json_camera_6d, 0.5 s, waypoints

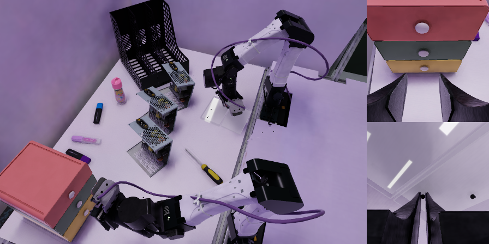R 185 -74 1216, 10 72 69, -95 28 -15, 5. L -237 229 757, -89 -21 39, 42 -73 55, 38. Camera 942, 0 -60 -80
{"right": {"position": [0.185, -0.074, 1.216], "rotation": [0.299, 0.636, -0.711, -0.949, 0.279, -0.149], "gripper": 0.005}, "left": {"position": [-0.237, 0.229, 0.757], "rotation": [-0.169, -0.652, -0.739, 0.416, -0.727, 0.547], "gripper": 0.038}}

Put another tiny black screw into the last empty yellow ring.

{"right": {"position": [0.171, -0.078, 1.212], "rotation": [0.300, 0.644, -0.704, -0.952, 0.251, -0.176], "gripper": 0.000}, "left": {"position": [-0.237, 0.228, 0.757], "rotation": [-0.180, -0.650, -0.739, 0.411, -0.732, 0.543], "gripper": 0.038}}
